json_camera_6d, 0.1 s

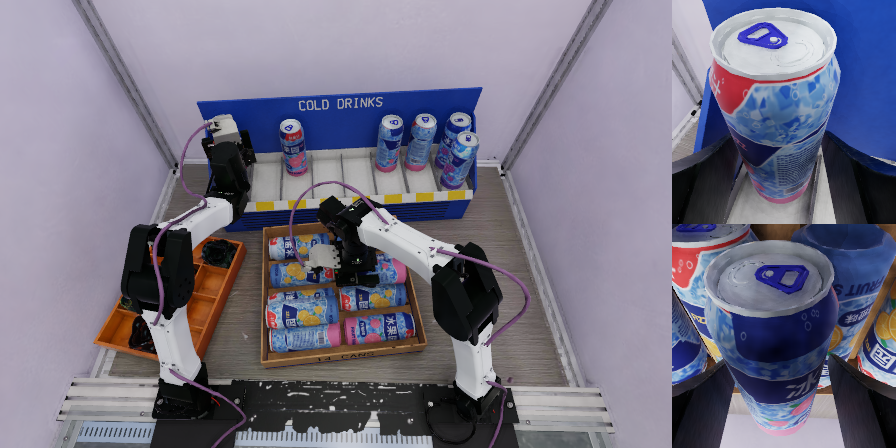R 80 121 871, 1 56 83, -11 -82 56, 71. L -291 -214 936, -32 -78 54, 95 -26 18, 64. Camera 892, -2 -56 -83
{"right": {"position": [0.080, 0.121, 0.871], "rotation": [-0.994, 0.096, -0.049, -0.107, -0.822, 0.559], "gripper": 0.071}, "left": {"position": [-0.291, -0.214, 0.936], "rotation": [-0.001, -0.568, -0.823, 0.947, -0.265, 0.182], "gripper": 0.064}}

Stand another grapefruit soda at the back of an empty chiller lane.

{"right": {"position": [0.084, 0.130, 0.877], "rotation": [-0.993, 0.112, -0.025, -0.106, -0.804, 0.585], "gripper": 0.031}, "left": {"position": [-0.293, -0.192, 0.964], "rotation": [0.010, -0.583, -0.812, 0.950, -0.248, 0.190], "gripper": 0.023}}
